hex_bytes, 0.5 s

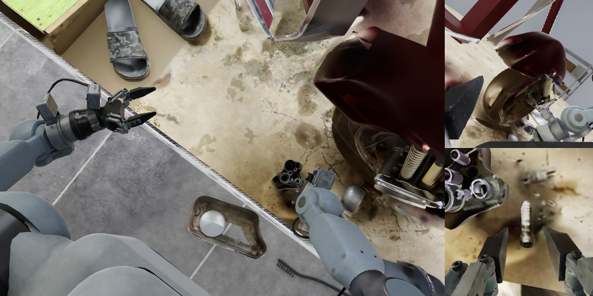R 233 1439 130, 6 99 15, 93 0 -38, 37. L -146 1077 316, 95 -14 28, 11 -66 -74, 101. Camera 1499, 0 98 19, 100 0 0

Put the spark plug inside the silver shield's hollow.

7FC8008CF7EE7E882BA4D800800800800800800000
